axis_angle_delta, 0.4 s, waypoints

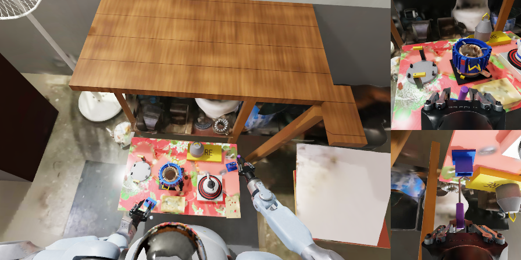R 516 -269 173, 85 30 -42, -33 94 1, 17. L 254 201 131, 73 -22 -65, -29 -96 0, 39. Camera 75 -31 1362, 45 1 -89, 6 -100 2

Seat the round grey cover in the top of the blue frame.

right position: 0.1 0.0 -3.7; rotation: 0.80 0.21 -0.56 0.1; gripper: 0.0
left position: 2.2 1.6 2.1; rotation: 0.38 0.57 -0.73 1.3; gripper: 4.0
